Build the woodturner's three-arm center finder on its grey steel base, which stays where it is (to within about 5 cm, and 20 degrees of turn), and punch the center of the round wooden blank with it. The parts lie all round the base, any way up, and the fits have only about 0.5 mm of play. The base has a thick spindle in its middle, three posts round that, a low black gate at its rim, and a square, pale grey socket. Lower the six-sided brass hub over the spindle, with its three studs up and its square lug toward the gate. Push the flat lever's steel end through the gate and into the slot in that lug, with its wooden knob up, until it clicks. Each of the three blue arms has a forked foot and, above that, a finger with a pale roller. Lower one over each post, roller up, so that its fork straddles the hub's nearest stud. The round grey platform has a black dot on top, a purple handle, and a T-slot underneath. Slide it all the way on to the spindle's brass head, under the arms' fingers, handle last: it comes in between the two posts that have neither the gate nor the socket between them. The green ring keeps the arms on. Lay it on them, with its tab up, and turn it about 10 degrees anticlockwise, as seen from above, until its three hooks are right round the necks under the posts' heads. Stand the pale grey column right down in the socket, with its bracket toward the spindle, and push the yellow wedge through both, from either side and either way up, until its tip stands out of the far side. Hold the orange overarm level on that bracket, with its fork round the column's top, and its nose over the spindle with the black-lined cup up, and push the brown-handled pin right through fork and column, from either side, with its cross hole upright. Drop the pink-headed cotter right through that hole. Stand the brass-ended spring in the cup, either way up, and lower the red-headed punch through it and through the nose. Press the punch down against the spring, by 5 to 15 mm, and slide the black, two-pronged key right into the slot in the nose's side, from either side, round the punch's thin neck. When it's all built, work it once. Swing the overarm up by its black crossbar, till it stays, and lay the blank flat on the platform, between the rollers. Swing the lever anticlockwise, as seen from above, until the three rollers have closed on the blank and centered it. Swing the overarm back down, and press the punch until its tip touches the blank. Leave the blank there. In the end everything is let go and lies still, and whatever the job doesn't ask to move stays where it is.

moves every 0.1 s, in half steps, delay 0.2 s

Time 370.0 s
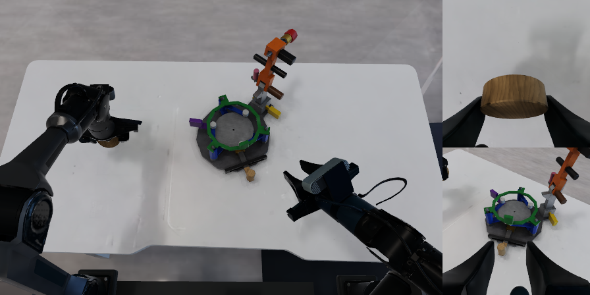C566 R531657308452553570582499557031 L431690344490598514598508520060

L640466544505426446490
L643466536497426443490
L645468530493426443490
L648468523484428443490
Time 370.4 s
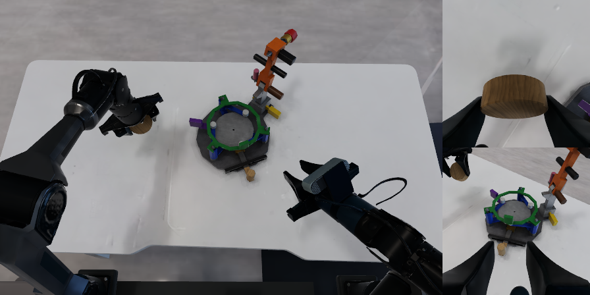C566 R531657308452553570582499557031 L452687351510598517579482559060

L649470516479430443490
L650468510472434443490
L650468506467434445490
L643466502465440448490
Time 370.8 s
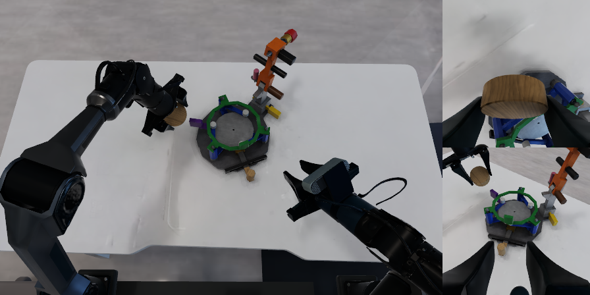C566 R531657308452553570582499557031 L474685354531594515541473587060

L635466495463444452490
L622470490463452456490
L612472489465458460490
L583494491475470470490
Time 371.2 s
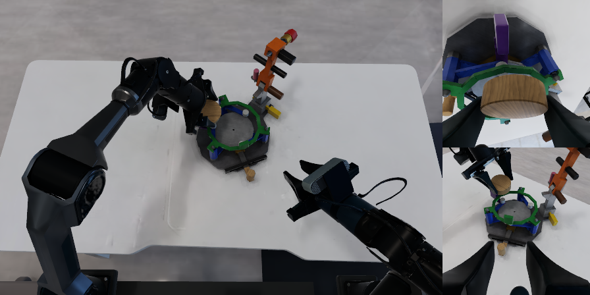C566 R531657308452553570582499557031 L495683354549586510503487599060

L558514495484480480490
L534522501495490488490
L520526502499496493490
L513512501503500495490
